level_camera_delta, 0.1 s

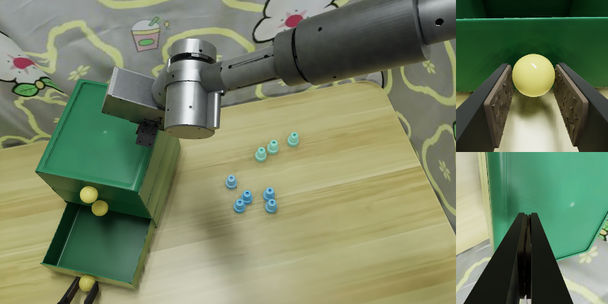R -151 623 376, -38 89 23, -91 -41 7, 0. L -284 855 140, 21 43 88, 97 -1 -23, 31. Camera 897, 0 89 46, 100 0 0

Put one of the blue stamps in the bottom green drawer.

R556524499494498489500 L500500500500500500489
